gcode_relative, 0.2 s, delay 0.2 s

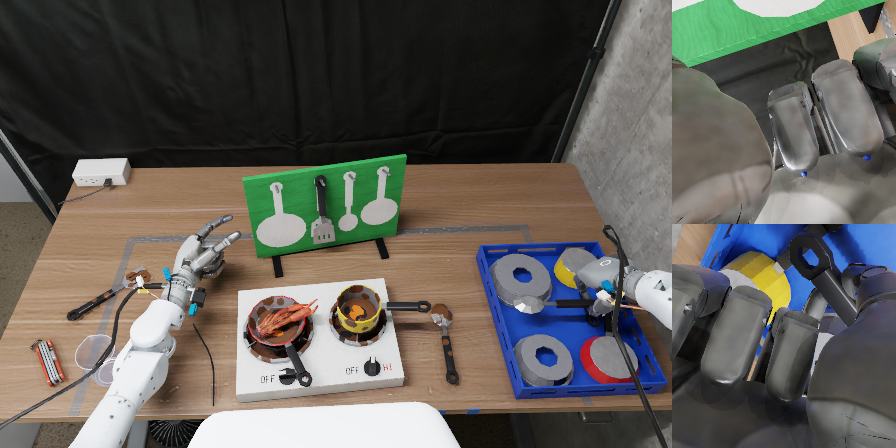R 473 -562 92, -2 -30 -95, -100 8 0, 15, tips -58 -151 230, -56 -174 230, -30 -144 134, -9 -147 130, 10 -154 122. L 650 195 152, 35 -93 9, 84 27 -47, 95, tips -74 115 223, -77 229 222, -30 153 127, -9 155 124, 10 161 115. Camera -88 3 1013, 66 -3 -75, -4 -100 0

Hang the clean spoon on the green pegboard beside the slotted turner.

T1 G91 G1 X25.4 Y27.9 Z13.4 A-4.2 B-4.3 C7.6 S0.0
